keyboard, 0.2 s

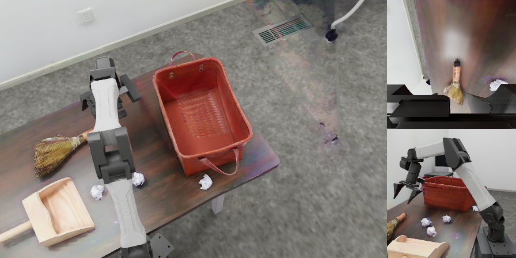R -340 1028 639, -35 93 13, 55 31 -77, 74. Camera 1149, 0 86 50, 100 0 0

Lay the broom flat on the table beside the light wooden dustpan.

> x1
